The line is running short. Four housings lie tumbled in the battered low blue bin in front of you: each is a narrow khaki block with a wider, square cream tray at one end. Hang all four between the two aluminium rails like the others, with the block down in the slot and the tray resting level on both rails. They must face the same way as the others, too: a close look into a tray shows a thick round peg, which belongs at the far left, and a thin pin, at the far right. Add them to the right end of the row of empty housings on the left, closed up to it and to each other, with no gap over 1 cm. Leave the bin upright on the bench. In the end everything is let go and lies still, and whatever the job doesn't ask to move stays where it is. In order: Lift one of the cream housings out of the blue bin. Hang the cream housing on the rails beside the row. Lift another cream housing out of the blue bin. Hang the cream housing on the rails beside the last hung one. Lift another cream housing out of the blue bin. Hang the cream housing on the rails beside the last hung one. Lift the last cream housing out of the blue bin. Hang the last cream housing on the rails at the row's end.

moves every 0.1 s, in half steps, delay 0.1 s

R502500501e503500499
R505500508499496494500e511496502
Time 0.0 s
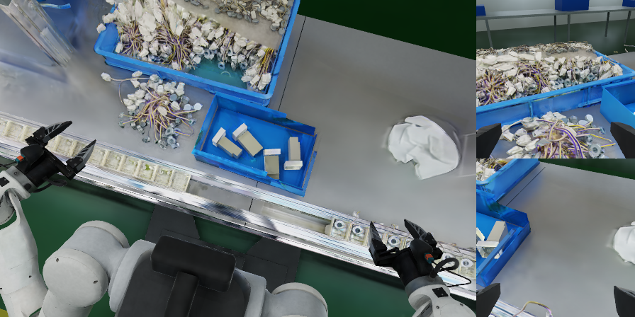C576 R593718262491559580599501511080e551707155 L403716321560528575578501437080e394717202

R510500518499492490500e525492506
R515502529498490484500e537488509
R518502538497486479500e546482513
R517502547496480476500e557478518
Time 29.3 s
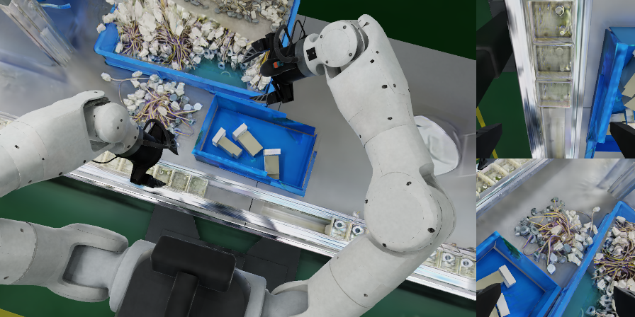C576 R508689343433574509473465590079e564632259 L459717298537592487530501595080e403608255

hold
hold
hold
hold
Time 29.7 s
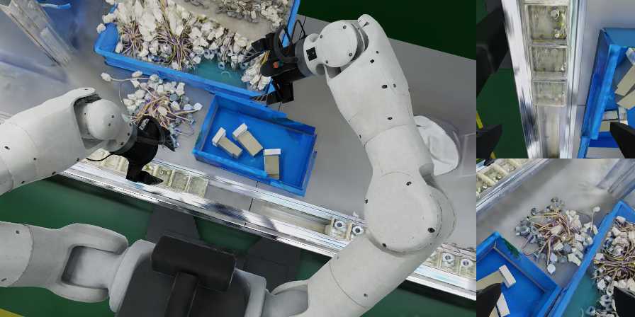C576 R508689343433574509473465590079e564632260 L459716299539591488529500596080e401609254

R500500500475530503500
R500500500449558505500
R503502499441564507500
R503502499442564508500
R503502499442564508500
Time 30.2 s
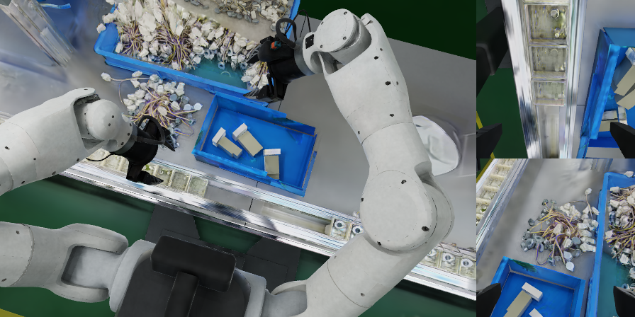C576 R508688343433574509513499599079e562631260 L459716299539591488529500596080e401609254

R502502501442566505500
R502502501442566505500
R500500500442564508500
R503502499467536503500
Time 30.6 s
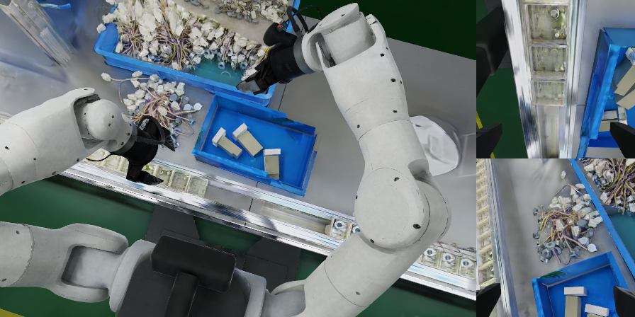C576 R508688343433574510556541572079e561630260 L459716299539591488529500596080e401609254

R503504499493508500500
hold
hold
hold
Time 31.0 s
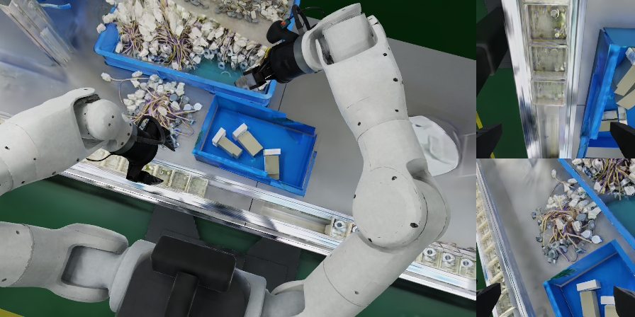C576 R508689343434574510562548562079e560630261 L459716299539591488529500596080e401609254

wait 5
R500504500e499500502
R498516503499500497500e498500503
R493532503500502496500e495502504
R488548504502504494500e495502504
R487562501501506491500e495502504
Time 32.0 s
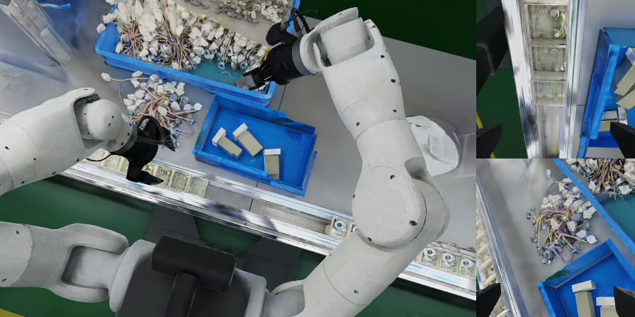C576 R508693344435575512564546561079e560630261 L459716299539591488529500596080e401609254

R486574500501506491500e493504507
R486586496499508490500e492504509
R488594492498512489500e492506509
R491598487498516489500e492506509
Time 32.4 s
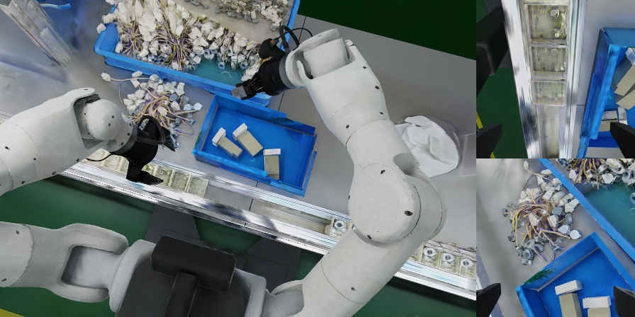C576 R506708345442579517572540557079e559631262 L459716299539591488529500596080e401609254

R499604480495520485500e492504509
R507606471493522481500e491506511
R514606464493522481500e491506511
R525604454491524480500e491506511
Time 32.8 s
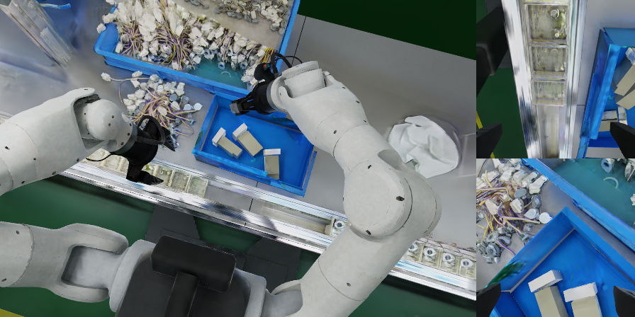C576 R508729342455586525584532544079e558632264 L459716299539591488529500596080e401609254

R534600443488526478500e491506511
R539594435486528477500e491506511
R545586429486526474500e491506511
R549574424484522473500e492506509
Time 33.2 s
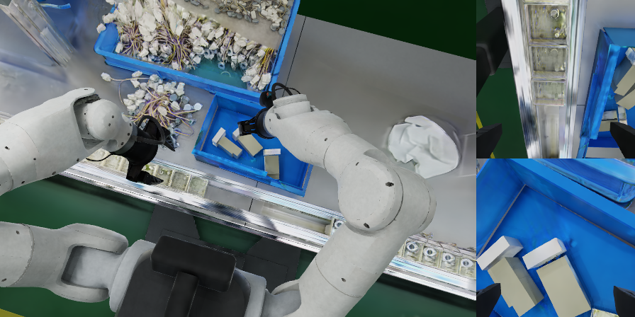C576 R516749332475593526596519522079e556633266 L459716299539591488529500596080e401609254

R546560425485520476500e493506507
R543550430487518480500e493504507
R537538438487514482500e494504506
R529526452490510486500e495502504
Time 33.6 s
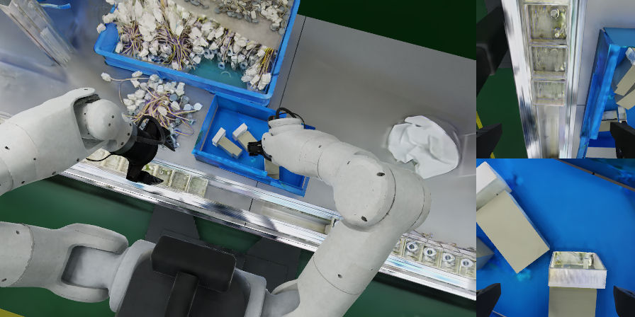C576 R526760318495598519600504506079e555634267 L459716299539591488529500596080e401609254

R514514471495506492500e496502502
R503506488e499500502
hold
hold
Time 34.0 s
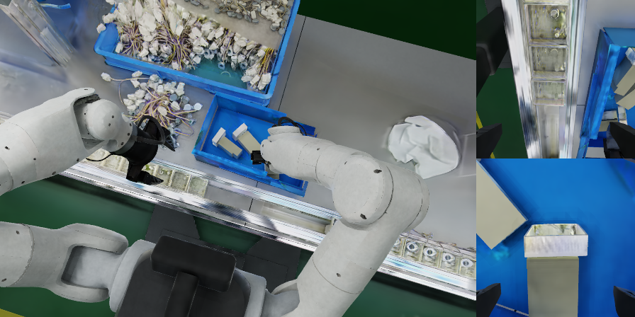C576 R530763312500599516600499502079e555634267 L459716299539591488529500596080e401609254

hold
hold
R498512499497498501490
R496524500494498501490
R494528498494498501494
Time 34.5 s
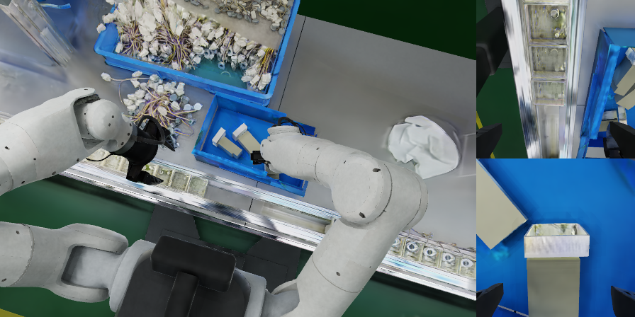C576 R529764313500599515600500502073e555635268 L459716299539591488529500596080e401609254

R496530500e521536511
R497532501e527538510
R497532501
R499532502
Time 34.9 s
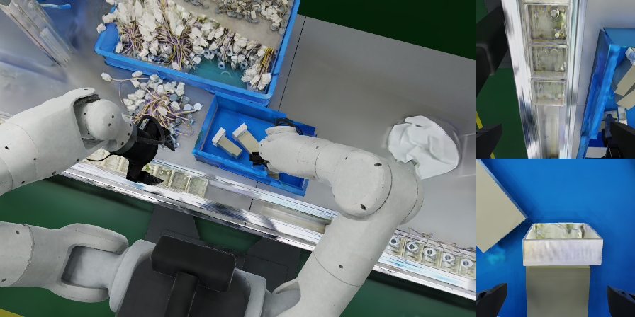C576 R529770313500599513600499503070e557641271 L459716299539591488529500596080e401609254

R498530503
R499532502e513534509
R500520500500500500460e515524503
R497508498499502502460
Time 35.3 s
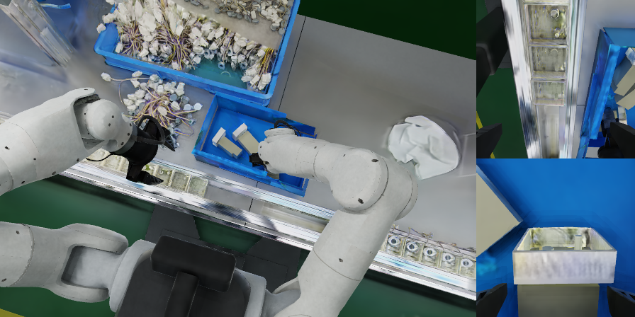C576 R529776313500599513600499503063e558646273 L459716299539591488529500596080e401609254

R500500500500500500474
R499498502502500501489
R499498502500500500488
R499500502500500500488
R505480508
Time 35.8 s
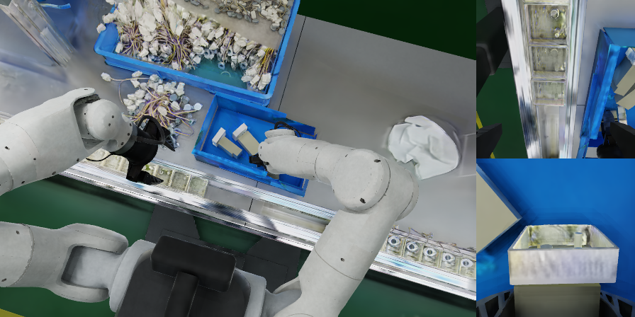C576 R529776313500599513600500503042e559647272 L459716299539591488529500596080e401609254

R511460512
R509422513
R503396507
R501384510e525438442
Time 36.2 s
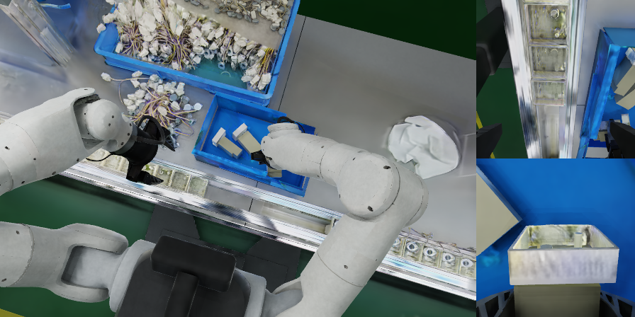C576 R530766313500599511600500503042e560641269 L459716299539591488529500596080e401609254

R504382512e526444441
R502428511
R503472509
hold
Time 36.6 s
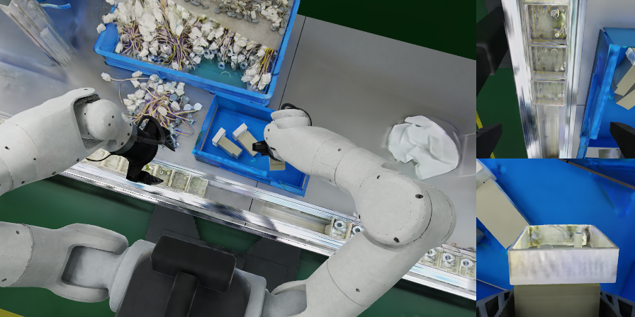C576 R530749315500599513600500503042e563632260 L459716299539591488529500596080e401609254

hold
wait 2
R495488504503496502490e503492492
R480456513515482503490e504474472
R461414520531464503490e505450444
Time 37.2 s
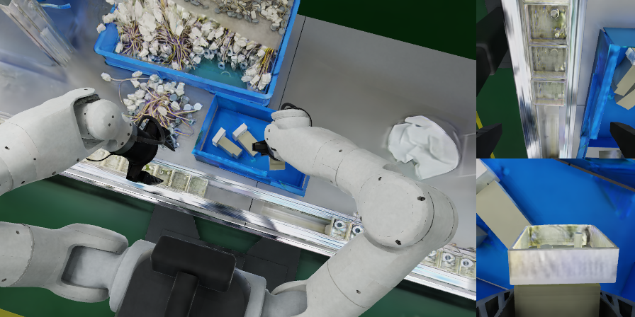C576 R529747315499599515600500506042e563630258 L459716299539591488529500596080e401609254

R437378517542448505490e505436418
R426362500544440502490e503432400
R422366481544436498490e502440394
R428384463539438494490e500452396
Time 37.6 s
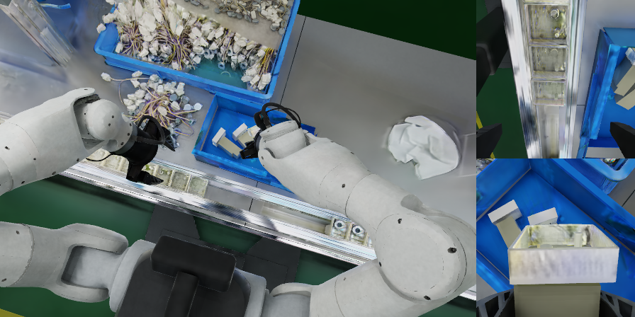C576 R516725316486591538590496543042e564620244 L459716299539591488529500596080e401609254

R443414459530450493490e500468412
R468446472520470494490e499482442
R488476490508488498490e499494476
R496492500
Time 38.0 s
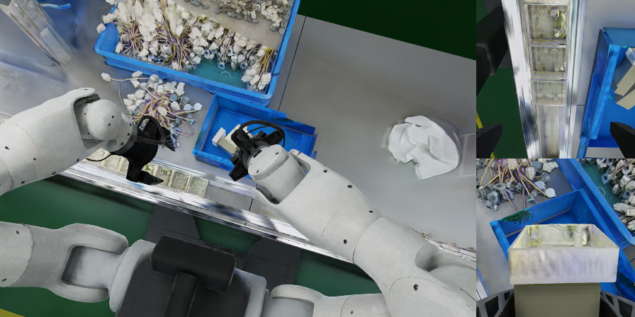C576 R506711309477585548573483566042e564613229 L459716299539591488529500596080e401609254

hold
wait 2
L498500506497498501500e502500508
L500500519490488505500e510500525
L507498533482476510500e520500546
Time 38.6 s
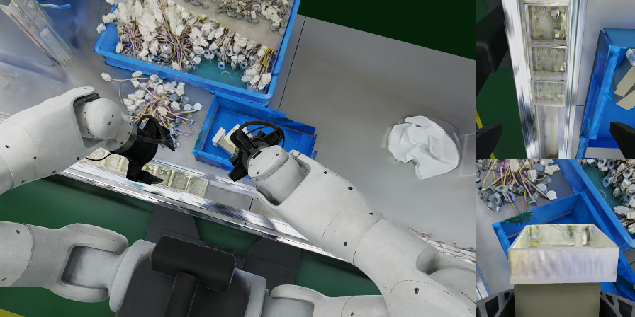C576 R506710309476584548572483567042e564613228 L458716300539591488526502596080e402609256

L518496542472468510500e530504564
L533492545463462509500e536512580
L556488543453458506500e541520591
L581482537447456501500e545530596
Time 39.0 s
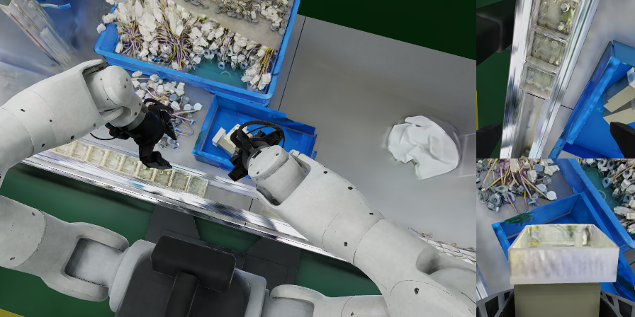C576 R506710309476584548572483567042e564613228 L463714307537590476499526596080e408611268

L598476532443458497500e544540595
L610468528443464489500e541546588
L610462525445468486500e538548577
L596462524450472485500e533546564
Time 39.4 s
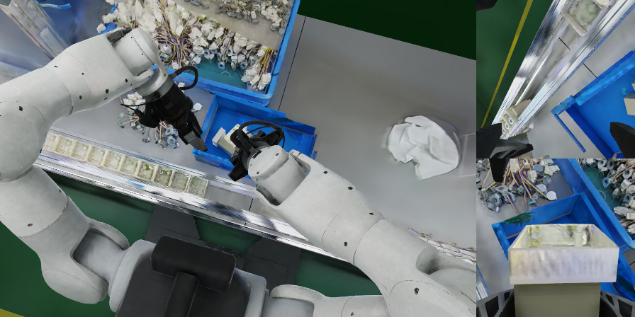C576 R506710309476584548572483567042e564613228 L484707313552572454475564573080e416618286

L575468520461480487500e522538547
L546480513477490492500e515526529
L520492506492496495500e507512512
L506498502
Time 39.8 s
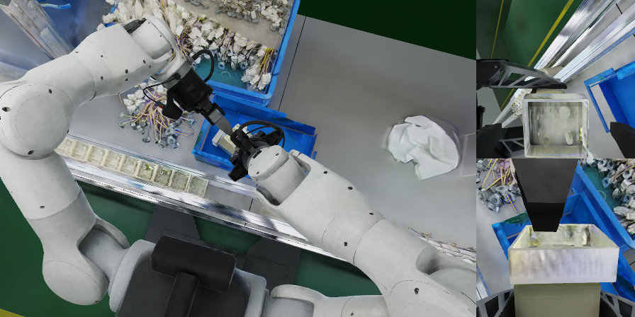C576 R506710309476584548572483567042e564613228 L497701317563556446472581552080e421624294

hold
hold
hold
L509508494e509500501
L526524481498498503500e519498503
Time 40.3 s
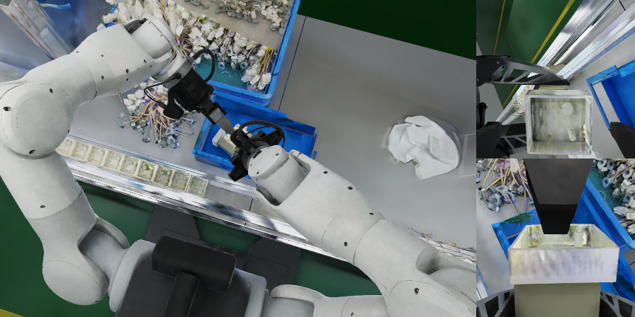C576 R506710309476584548572483567042e564613228 L498701317564555446473581552080e421624294

L528530475e522498502
L514516483e511500502
L503502495
hold
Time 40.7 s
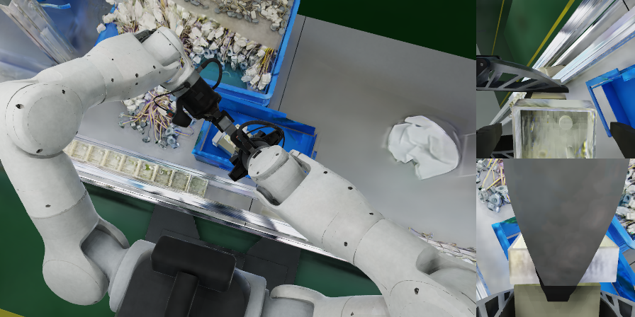C576 R506710309476584548572483567042e564613228 L501705314563556446471581551080e424624295

hold
hold
L503498499500500500460
L503500499500500500460
L500500500500500500473
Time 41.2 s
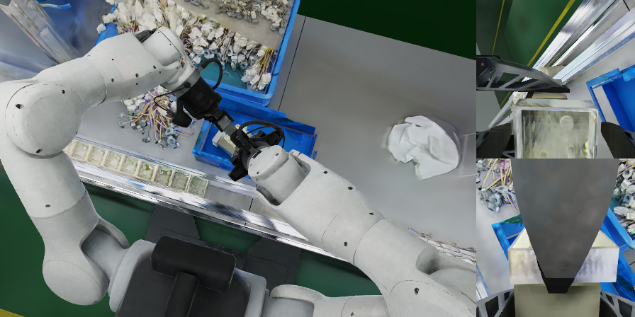C576 R506710309476584548572483567042e564613228 L502705314563556446471581551059e424624295

L500500500500500500488
L500500500500500500488
L500500500500500500488
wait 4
R500500500500500500514
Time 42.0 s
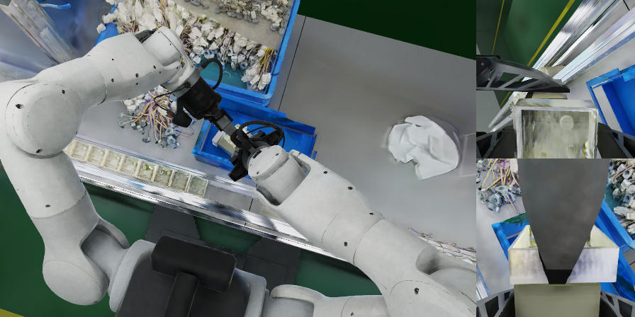C576 R506710309476584548572483567042e564613228 L502705314563556446471581551051e424624295

R500500500500500500514
R500500500500500500510
hold
hold
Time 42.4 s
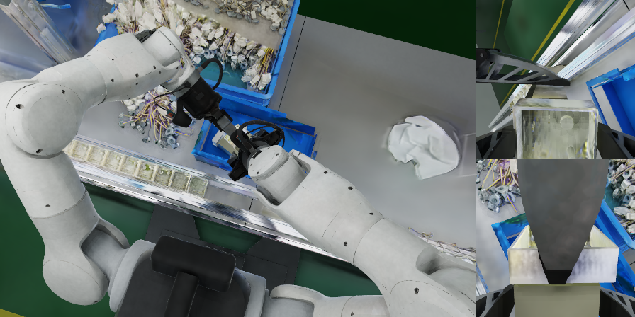C576 R506710309476584548572483567054e565613227 L502705314563556446471581551051e424624295

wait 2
R511458476500500500525
R523418453500500500525
R528392449504500500514
R527388451
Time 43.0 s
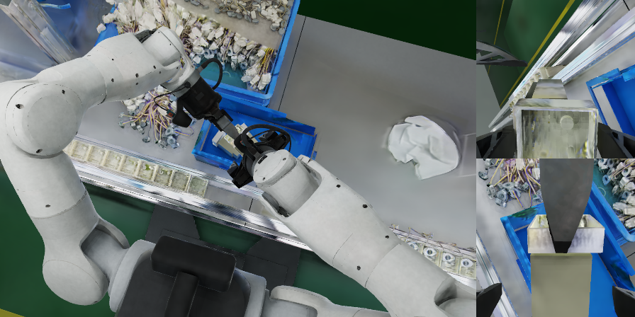C576 R509701302476586546572483568078e568614217 L502705314563556446471581551051e424624295

R527388451506502502500
R529388452506502502500
R515430474506500502500e501518439
R502472497505500503500e490500472
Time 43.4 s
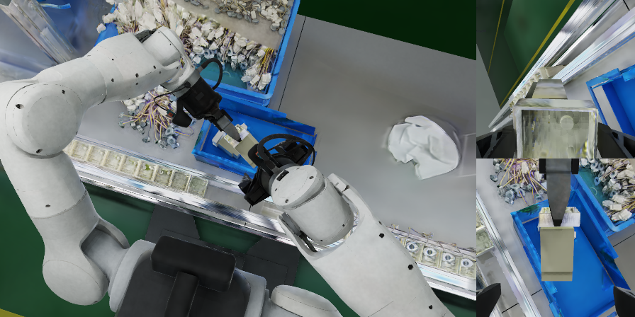C576 R514681292476585547572483567079e573620198 L502705314563556446471581551051e424624295

R504498500
hold
hold
hold
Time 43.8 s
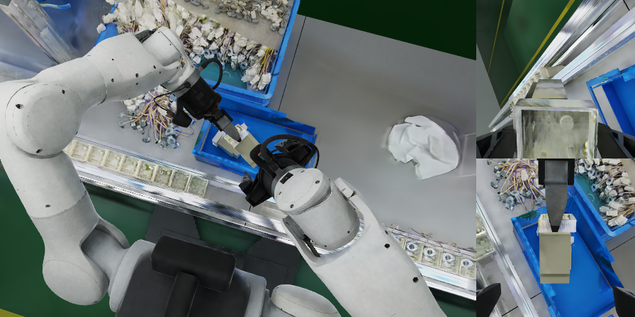C576 R515679291476584548572482567079e572620195 L502705314563556446471581551051e425624294

L501512479508512505490e512490493
L498542432532542521490e540470475
L487572391558576535490e573448449
L467586388574598540490e594438425
L447586416575604539490e597446412
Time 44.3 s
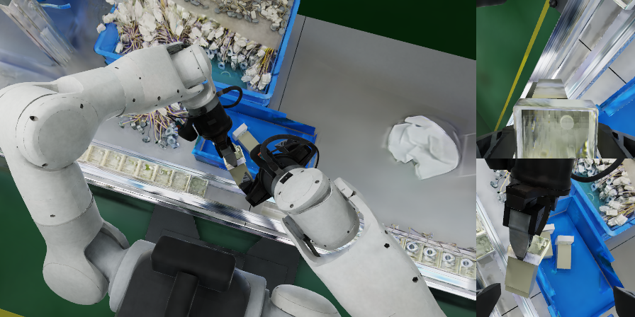C576 R515679291476584548572482567079e572620195 L499717300530581450484556581051e434618288

L444568450562594533490e584460418
L461538475538562522490e553478444
L485512490513524509490e521492475
hold
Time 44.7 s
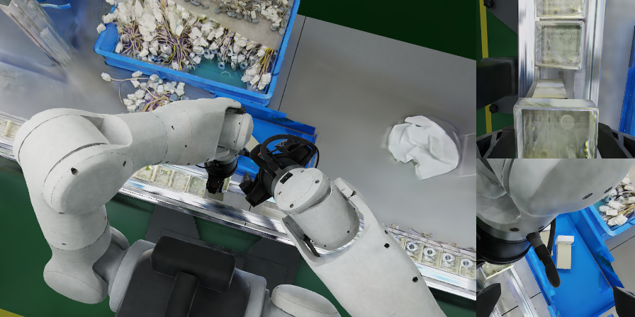C576 R515679291476584548572482567079e572620195 L490729291491597478526523594051e448611275

hold
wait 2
L500508500
L502516501503498499490
L500516500
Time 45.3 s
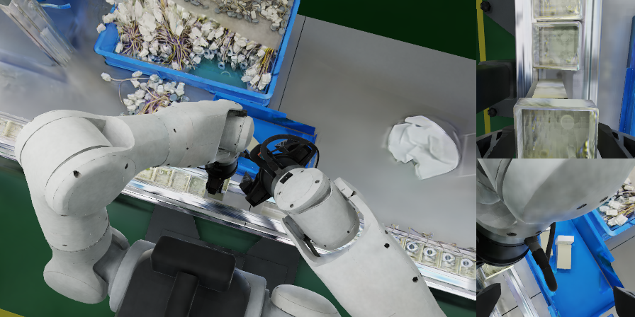C576 R515679291476584548572482567079e572620195 L490730291491598480527522594051e449611275

L498512499
L499508502
L501508503
L502508504
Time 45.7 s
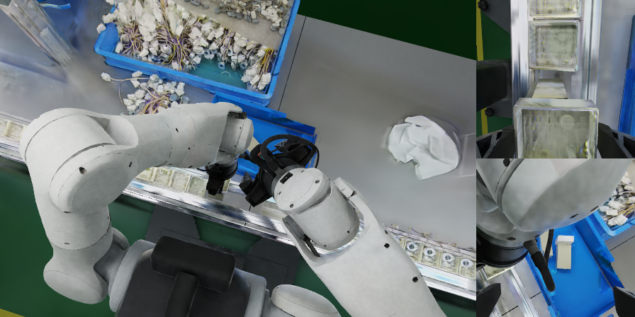C576 R515679291476584548572482567079e572620195 L490732291491598480527522594051e450611275

L501506503
L498506499506500499490
L499508494511500498490
L496506488515502495490
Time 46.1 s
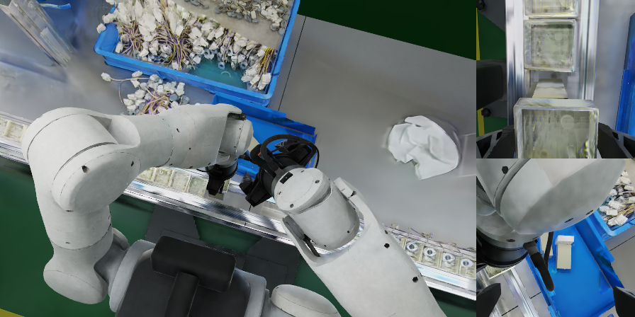C576 R515679291476584548572482567079e572620195 L490733291492598483526519595051e450611275

L495504485520502494490
L498500489515500495490
L498502489512500496490
L497508486515500495490
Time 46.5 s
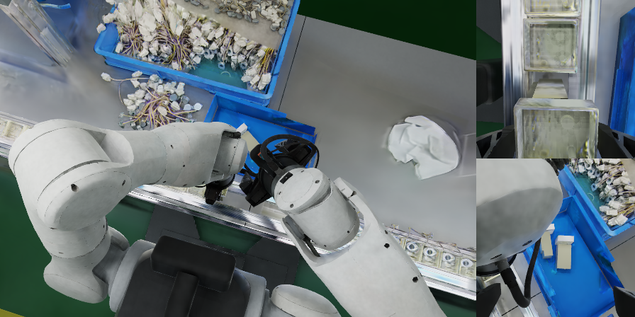C576 R515679291476584548572482567079e572620195 L489734289495600494527507596051e449608270

L495514490512502496490
L495516492506502499490
L496518495503500499490
L496520495
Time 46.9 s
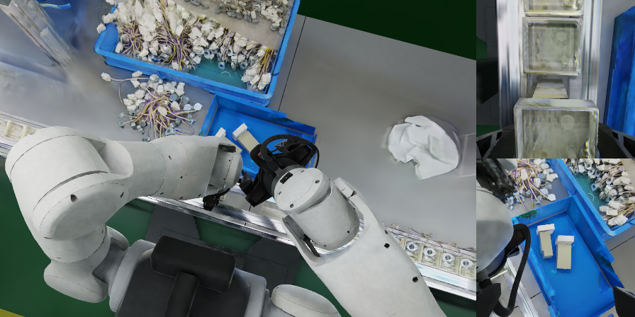C576 R515679291476584548572482567079e572620195 L488737288497600501528499596051e449607268

L496520495503500499490
L496514495
L497514498
L498518499
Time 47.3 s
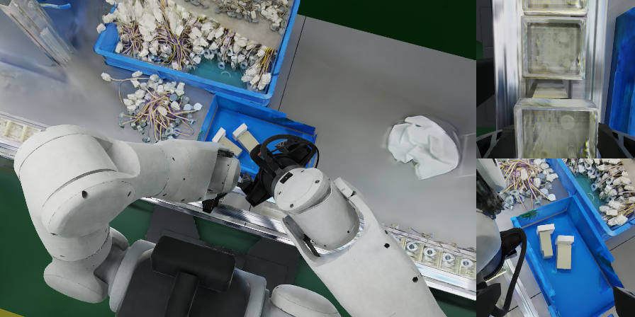C576 R515679291476584548572482567079e572620195 L488740287498600503528498596051e451608269

L497520498
L497518498
L496516500
L496514500
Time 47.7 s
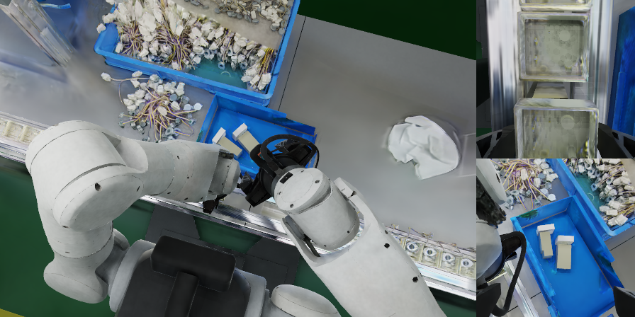C576 R515679291476584548572482567079e572620195 L488743287498600503528497596051e453610271

L497510501
L498510499e495508518
L497510501e494508520
L499510497
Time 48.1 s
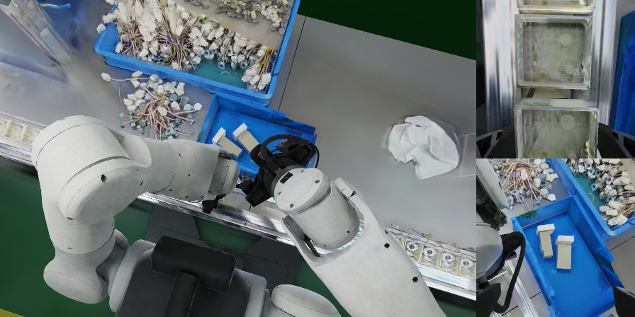C576 R515679291476584548572482567079e572620195 L487745287498600503527498596051e454611273

L500510500
L498510499
L497510501
L497508501
